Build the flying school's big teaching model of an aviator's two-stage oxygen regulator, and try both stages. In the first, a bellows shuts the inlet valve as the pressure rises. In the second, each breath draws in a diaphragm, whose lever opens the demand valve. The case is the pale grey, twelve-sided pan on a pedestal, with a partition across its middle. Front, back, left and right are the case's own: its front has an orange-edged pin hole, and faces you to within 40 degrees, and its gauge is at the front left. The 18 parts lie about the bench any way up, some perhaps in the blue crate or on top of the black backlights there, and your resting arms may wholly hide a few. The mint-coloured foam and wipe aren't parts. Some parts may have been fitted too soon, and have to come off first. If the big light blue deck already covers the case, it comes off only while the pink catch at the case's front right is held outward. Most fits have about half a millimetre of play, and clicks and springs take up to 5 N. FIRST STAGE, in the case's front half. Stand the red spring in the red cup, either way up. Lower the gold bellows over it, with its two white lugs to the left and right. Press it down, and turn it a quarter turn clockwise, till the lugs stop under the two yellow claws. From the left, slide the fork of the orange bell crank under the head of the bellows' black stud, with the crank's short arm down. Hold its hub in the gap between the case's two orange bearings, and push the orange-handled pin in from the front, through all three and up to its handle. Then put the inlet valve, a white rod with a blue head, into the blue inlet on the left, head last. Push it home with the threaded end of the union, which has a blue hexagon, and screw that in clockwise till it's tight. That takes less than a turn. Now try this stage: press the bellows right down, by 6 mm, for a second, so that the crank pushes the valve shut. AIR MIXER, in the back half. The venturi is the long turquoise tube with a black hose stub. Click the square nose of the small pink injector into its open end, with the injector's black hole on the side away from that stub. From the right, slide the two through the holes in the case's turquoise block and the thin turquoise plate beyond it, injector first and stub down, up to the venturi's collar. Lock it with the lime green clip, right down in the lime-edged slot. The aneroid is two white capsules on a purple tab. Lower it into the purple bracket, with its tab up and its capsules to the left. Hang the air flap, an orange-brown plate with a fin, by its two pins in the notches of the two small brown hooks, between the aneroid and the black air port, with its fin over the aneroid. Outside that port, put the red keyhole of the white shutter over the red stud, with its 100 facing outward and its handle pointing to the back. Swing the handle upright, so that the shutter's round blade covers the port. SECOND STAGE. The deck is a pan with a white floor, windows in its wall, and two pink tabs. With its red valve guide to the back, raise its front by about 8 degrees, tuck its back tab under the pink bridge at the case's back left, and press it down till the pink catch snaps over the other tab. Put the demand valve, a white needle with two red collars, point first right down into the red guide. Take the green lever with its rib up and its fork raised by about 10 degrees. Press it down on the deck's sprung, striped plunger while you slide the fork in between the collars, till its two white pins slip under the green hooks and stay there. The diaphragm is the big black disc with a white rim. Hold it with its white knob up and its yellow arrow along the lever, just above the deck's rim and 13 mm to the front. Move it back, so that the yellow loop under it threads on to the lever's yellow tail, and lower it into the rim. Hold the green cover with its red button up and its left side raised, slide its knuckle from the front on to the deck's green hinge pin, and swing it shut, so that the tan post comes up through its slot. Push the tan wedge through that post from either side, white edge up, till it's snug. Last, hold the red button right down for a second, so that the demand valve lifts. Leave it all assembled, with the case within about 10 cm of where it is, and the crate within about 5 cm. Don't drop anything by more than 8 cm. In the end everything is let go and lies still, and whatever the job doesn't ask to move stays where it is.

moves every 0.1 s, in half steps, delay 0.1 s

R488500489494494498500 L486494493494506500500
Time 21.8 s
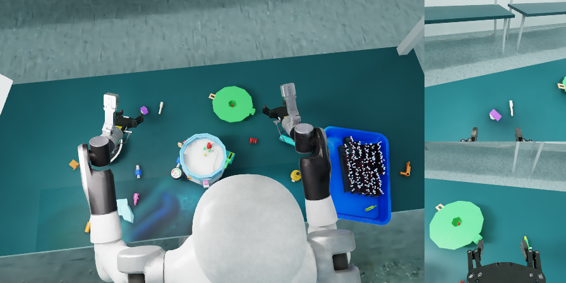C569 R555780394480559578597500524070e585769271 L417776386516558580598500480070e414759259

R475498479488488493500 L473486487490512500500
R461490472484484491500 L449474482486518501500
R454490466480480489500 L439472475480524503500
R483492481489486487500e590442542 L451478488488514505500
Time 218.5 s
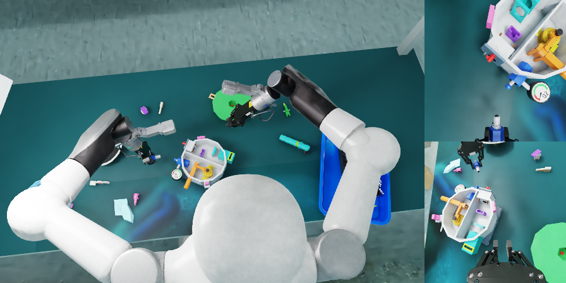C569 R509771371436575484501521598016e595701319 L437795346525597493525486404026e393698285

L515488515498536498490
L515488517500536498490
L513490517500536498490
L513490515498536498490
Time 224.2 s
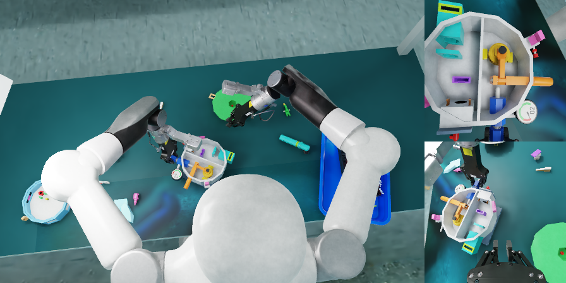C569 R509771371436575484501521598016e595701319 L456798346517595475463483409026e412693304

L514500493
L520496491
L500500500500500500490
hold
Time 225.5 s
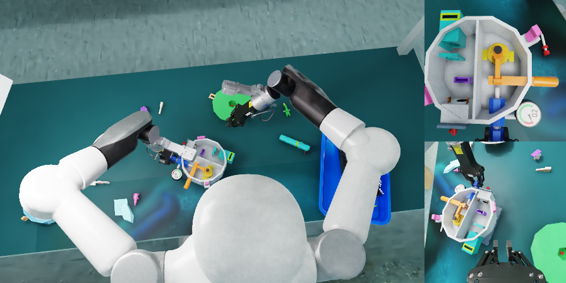C569 R509771371436575484501521598016e595701319 L456798346526597498462509408026e401692293

L510494496531500481490
L510494498533500484490
L508496498533500484490
L508496498533502484490
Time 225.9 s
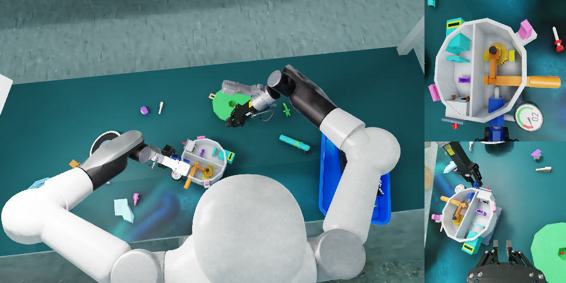C569 R509771371436575484501521598016e595701319 L456798347534592518463531412025e392695282

L510496498533502484490
L510496496531500483490e475530445
L510496496531500483490e478530447
L510496496531500481490
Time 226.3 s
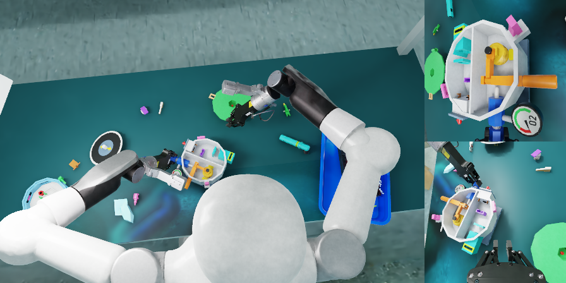C569 R509771371436575484501521598016e595701319 L456798347544579542468557424026e386700270

L510494496533502484490
L510494496533502486490
L508496496531502483490
L506496496531502485490
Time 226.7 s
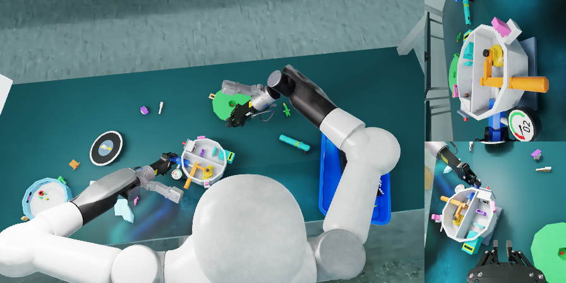C569 R509771371436575484501521598016e595701319 L457797347551564557474575439025e384703264

L502498498533500486490
L502498498533500486490
L502498498531500487490e506536504
L504498498531502485490e508540506
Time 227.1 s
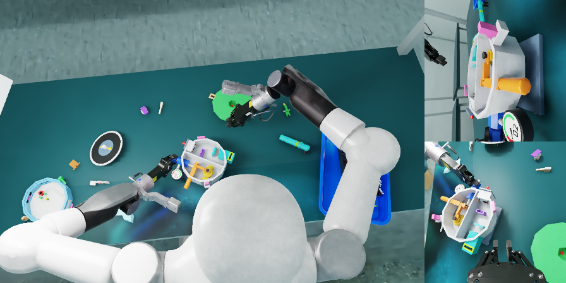C569 R509771371436575484501521598016e595701319 L457797347558541571484591461026e384709265

L504498498533502486490
L504498500533500486490
L504498498533500486490
L504498498533502488490
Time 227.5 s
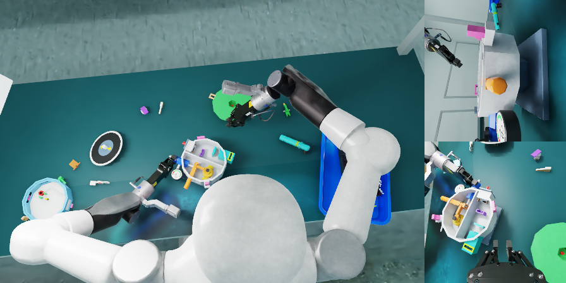C569 R509771371436575484501521598016e595701319 L457797347560517578494598483026e387717268

L504498498518502493490
L504498498506502498490
hold
hold
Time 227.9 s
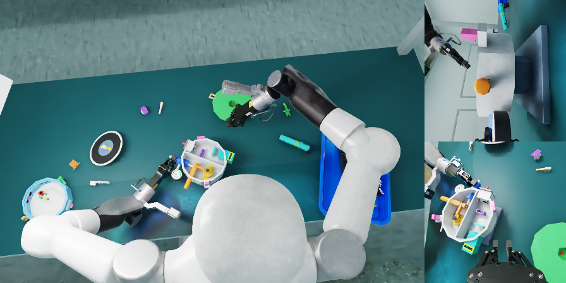C569 R509771371436575484501521598016e595701319 L458797347561506579498600494026e390723271

hold
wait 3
L502498500500500498514
L502498500500500498512
L502498500500500500510
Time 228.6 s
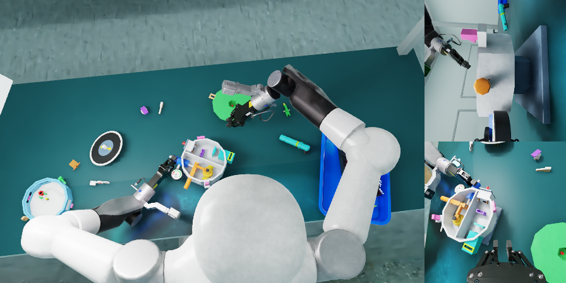C569 R509771371436575484501521598016e595701319 L458796347562505579499600495031e390723271

hold
L496502502
L496502502
L496502502
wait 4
L500500500492500502500
L500502502486500503500
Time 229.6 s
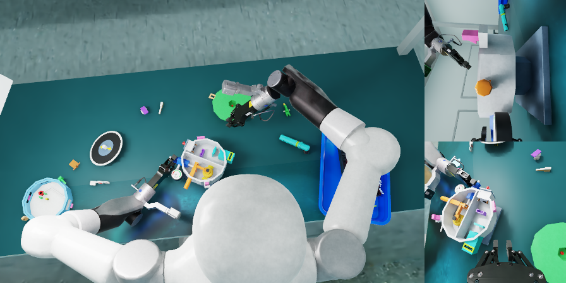C569 R509771371436575484501521598016e595701319 L458797347561506579498600493037e389722271

L500498502478500505500
L502500500470498509500
L500494502468496508500
L502494502468498508500
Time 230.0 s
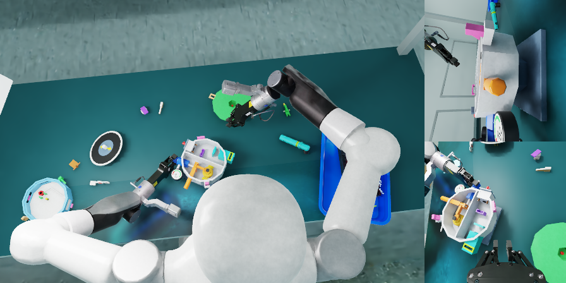C569 R509771371436575484501521598016e595701319 L458798347559526576492596474037e386716267

L502492504469498511500
L502492504469498511500
L502492504469498511500
L504492506469498511500
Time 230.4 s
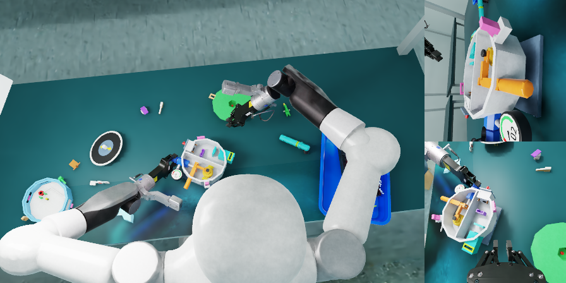C569 R509771371436575484501521598016e595701319 L457799347554550568485585450037e384709264

L504492504469498511500
L504492504471498511500
L504492506471498513500
L508492504471500515500
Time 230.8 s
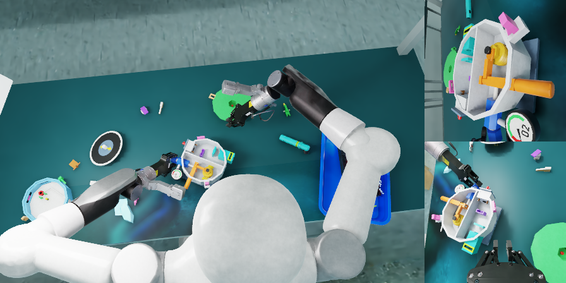C569 R509771371436575484501521598016e595701319 L456800346547570554480568430037e384705265

L508490504473504515500e509498528
L508492504471504515500e512500537
L504496504471502517500
L506496506471504517500
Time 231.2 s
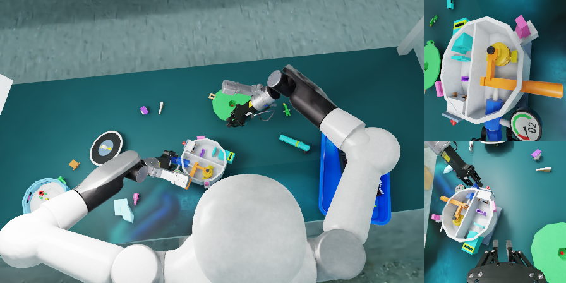C569 R509771371436575484501521598016e595701319 L456800345538585535472547416037e386704271

L506496506471502517500
L506496506471502517500
L506494504473504517500
L504496506473504517500
